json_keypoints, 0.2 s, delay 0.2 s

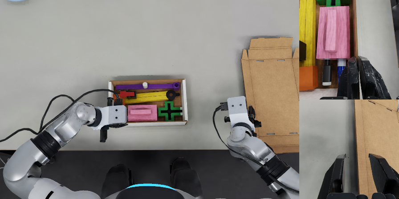R 301 -266 56, 72 -28 -64, 4 -90 44, 30. L 248 85 47, 5 -64 -77, -100 -5 -2, 2. Camera 60 6 938, 28 1 -96, 3 -100 0
{"right": {"points": [214.4, -232.9, 132.2, 299.6, -243.8, 44.8, 301.5, -289.1, 66.8]}, "left": {"points": [242.8, 161.6, 139.4, 237.2, 84.0, 47.3, 259.6, 85.3, 47.7]}}

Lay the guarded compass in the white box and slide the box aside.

{"right": {"points": [211.2, -234.0, 130.0, 295.8, -245.7, 42.1, 297.9, -290.1, 64.0]}, "left": {"points": [242.9, 161.6, 139.4, 238.6, 84.2, 47.3, 258.6, 85.3, 47.6]}}
